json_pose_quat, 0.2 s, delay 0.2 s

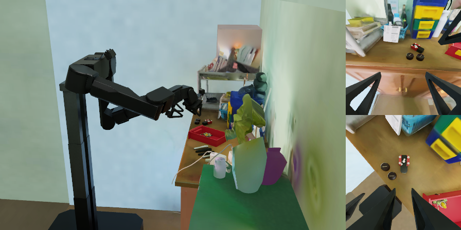R 550 117 83, 35 35 -87, 72 -69 2, 34. L 450 235 41, 94 2 -35, 3 -100 2, 99. Camera 605 -1768 761, -10 93 -34, 99 10 0
{"right": {"position": [0.550, 0.117, 0.083], "rotation": [0.092, -0.888, -0.383, -0.237], "gripper": 0.034}, "left": {"position": [0.450, 0.235, 0.041], "rotation": [0.002, 0.821, 0.017, 0.570], "gripper": 0.099}}

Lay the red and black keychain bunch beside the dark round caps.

{"right": {"position": [0.507, 0.082, 0.099], "rotation": [0.102, -0.883, -0.391, -0.239]}}
